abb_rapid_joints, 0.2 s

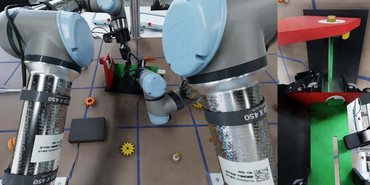R joints 114 -46 117 -220 -100 -72, 600 -8 58, 83 19 -53, 55 -10 83, 68. L joints -101 -146 -43 -114 75 -90, 629 40 84, -57 -16 -80, 82 -15 -55, 29. Camera -16 -11 612, 65 0 -76, -2 -100 -2
T_ROB_R: MoveAbsJ [114.2,-46.1,117.3,-220.2,-99.8,-72.4], vmax, fine, tool0;
T_ROB_R: g_MoveTo 68.3;
T_ROB_L: MoveAbsJ [-101.4,-146.5,-42.9,-114.0,74.6,-90.3], vmax, fine, tool0;
T_ROB_L: g_MoveTo 29.4;

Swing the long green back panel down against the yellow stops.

T_ROB_R: g_MoveTo 28.2;
T_ROB_L: MoveAbsJ [-101.4,-146.0,-44.4,-112.9,74.2,-90.1], vmax, fine, tool0;
T_ROB_L: g_MoveTo 0.0;
